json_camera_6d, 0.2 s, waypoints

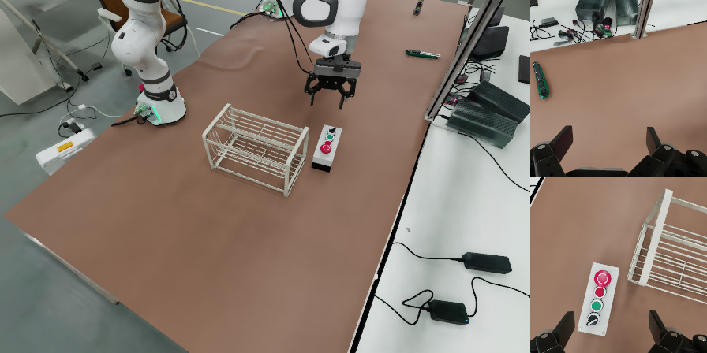R 195 -225 912, -5 74 67, -99 -12 6, 88. L 463 -762 1196, 33 81 49, -71 55 -43, 88. Camera 844, -2 -59 -81
{"right": {"position": [0.195, -0.225, 0.912], "rotation": [-0.122, 0.664, -0.738, -0.991, -0.119, 0.057], "gripper": 0.088}, "left": {"position": [0.463, -0.762, 1.196], "rotation": [0.622, 0.203, -0.757, -0.710, 0.554, -0.434], "gripper": 0.088}}

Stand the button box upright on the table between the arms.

{"right": {"position": [0.213, -0.213, 0.934], "rotation": [-0.218, 0.632, -0.744, -0.974, -0.184, 0.129], "gripper": 0.088}, "left": {"position": [0.451, -0.729, 1.197], "rotation": [0.587, 0.174, -0.791, -0.723, 0.552, -0.415], "gripper": 0.088}}
